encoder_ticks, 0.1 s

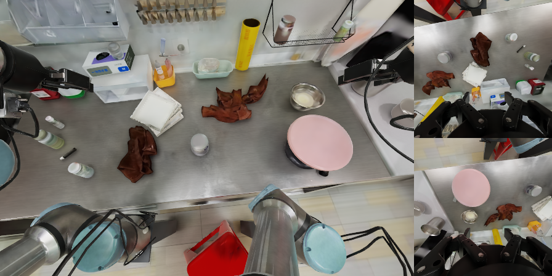R joints 46 -124 109 -95 -69 -41, 387 -368 428, 48 2 -88, -1 100 2, 88. L joints 72 -126 113 -104 -82 -15, 375 356 415, 47 -1 -88, 3 100 0, 88. Camera 77 10 746, 43 1 -90, 1 -100 0
2566,633,3284,968,1259,1583,88,2863,611,3330,869,1110,1883,88

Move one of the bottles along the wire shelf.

2586,780,3162,916,1253,1615,88,2863,611,3330,869,1110,1883,88
